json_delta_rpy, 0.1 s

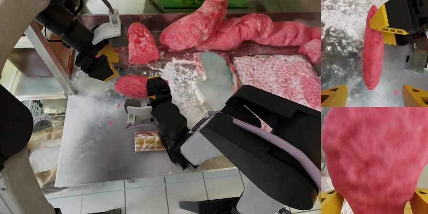R 368 -27 89, 97 18 -17, 17 5 98, 68. L 384 78 184, -10 -57 -81, -99 -1 13, 56. Camera 58 5 561, 45 -9 -89, -10 -99 5

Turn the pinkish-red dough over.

{"right": {"position": {"x": 0.3, "y": -0.2, "z": 0.4}, "grip": 0.29}, "left": {"position": {"x": -0.3, "y": -1.0, "z": -0.1}, "rotation": {"roll": -0.1, "pitch": 0.2, "yaw": 0.0}}}
